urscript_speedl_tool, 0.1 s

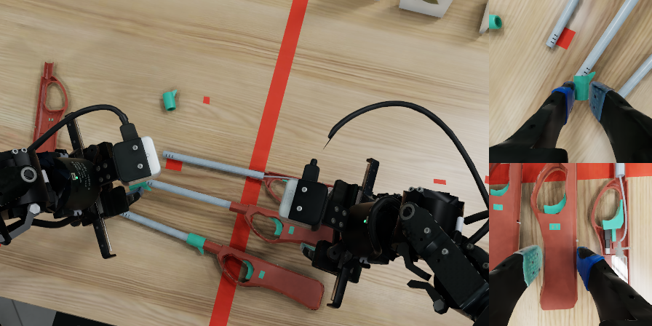R 78 867 175, -48 87 14, 29 0 96, 29. L -132 873 236, 46 85 24, 29 11 -95, 13. Camera 902, 0 96 29, 100 0 0

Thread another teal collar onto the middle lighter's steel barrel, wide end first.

speedl(in_tool([0.000, 0.000, 0.000, 0.00, 0.00, 0.00]), a=5) # right
rq_move(207) # right
speedl(in_tool([0.023, 0.006, 0.010, -0.32, 0.14, 0.54]), a=5) # left
rq_move(255) # left
